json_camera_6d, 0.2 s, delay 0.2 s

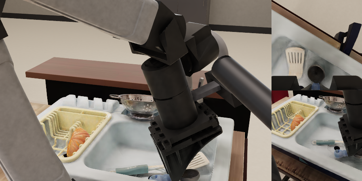R 60 137 570, 34 84 43, 24 37 -90, 16. Camera 392, 0 -93 -37
{"arm": {"position": [0.060, 0.137, 0.570], "rotation": [0.909, -0.409, 0.076, 0.240, 0.366, -0.899], "gripper": 0.016}}

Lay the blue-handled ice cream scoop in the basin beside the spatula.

{"arm": {"position": [0.064, 0.138, 0.571], "rotation": [0.908, -0.413, 0.067, 0.229, 0.358, -0.905], "gripper": 0.000}}
